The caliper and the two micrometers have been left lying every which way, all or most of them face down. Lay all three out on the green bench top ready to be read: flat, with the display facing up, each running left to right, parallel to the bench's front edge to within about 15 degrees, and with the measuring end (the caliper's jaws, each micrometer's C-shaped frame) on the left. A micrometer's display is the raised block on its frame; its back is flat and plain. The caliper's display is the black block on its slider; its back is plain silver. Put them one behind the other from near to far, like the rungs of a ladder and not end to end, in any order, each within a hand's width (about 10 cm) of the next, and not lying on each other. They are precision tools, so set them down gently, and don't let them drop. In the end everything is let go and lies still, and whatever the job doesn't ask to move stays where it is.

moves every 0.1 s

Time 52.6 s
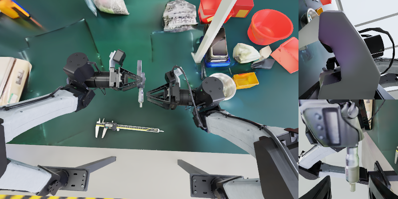C573 R491610288400500504500600497043 L486607302600505498504404473052

hold
hold
hold
hold
R493501499501500500500
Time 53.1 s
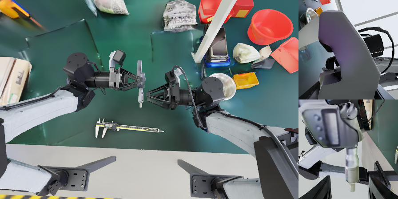C573 R491610288400500504500600497043 L486607302600505498504404473052

R487502498
R485503498502500499500
R488503501
R491502504503503499500
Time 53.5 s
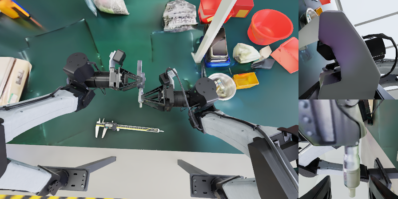C573 R486610285400501500501600498043 L486607302600505498504404472052

R492503504503504499500
R492504504502504499500
R492503505502503499500
R492503505501503499500
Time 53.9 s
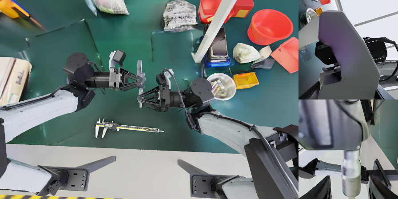C573 R483611285400501500501600499043 L486607302600505498504404472052

R495503506501503500500
R498503505501504500496
R500503505500504499500
R500501504500503499500
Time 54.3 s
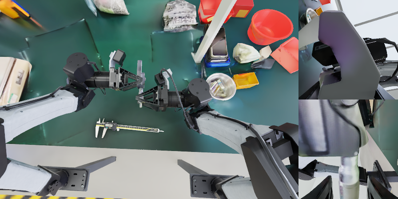C573 R482611285400501501501600499040 L486607302600505498504404472052

R501501504
R501499503502503500500
R501499503
R501500502501502500492
